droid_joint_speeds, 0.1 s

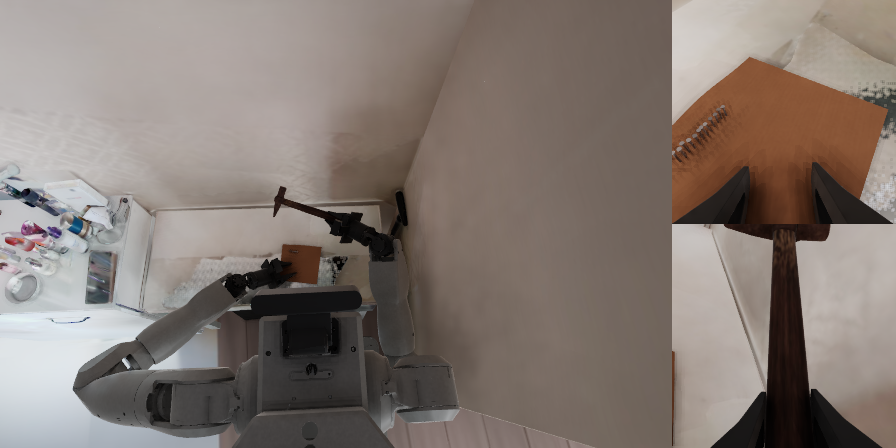R joints 7 -5 4 124 31 -10 62, 498 -42 232, 58 75 -32, 77 -38 51, 27. L joints 4 59 -50 -110 30 2 19, 389 106 16, 34 -82 -46, -93 -38 -2, 38. Camera 42 -43 1343, 36 -1 -93, -4 -100 0

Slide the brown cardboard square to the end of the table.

[0.00, 0.00, 0.00, 0.00, 0.00, 0.00, 0.00, 1.00, 0.12, -0.26, -0.08, 0.05, -0.10, 0.19, -0.04, 0.58]
